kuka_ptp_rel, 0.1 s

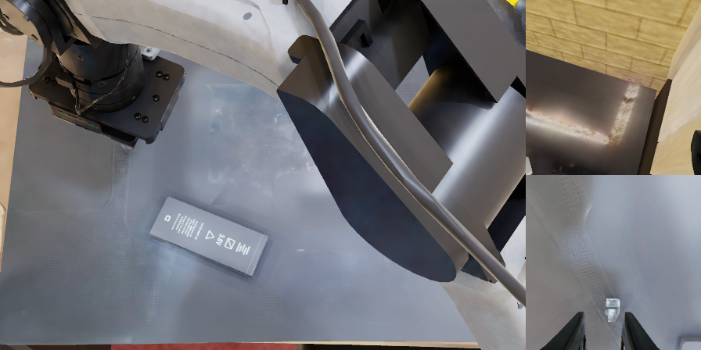R joints 35 124 98 -61 -1 76, 348 12 36, 2 3 -100, -65 -75 -4, 23. L joints 18 52 64 -49 14 9, 273 279 292, 81 1 -59, 3 -100 2, 98. Camera 32 -5 700, 33 -12 -94, -32 -95 1

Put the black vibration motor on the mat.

R: PTP_REL {A1 -1.77, A2 -3.65, A3 -4.75, A4 0.75, A5 -0.24, A6 -3.36}
R: GRIP(22.6)
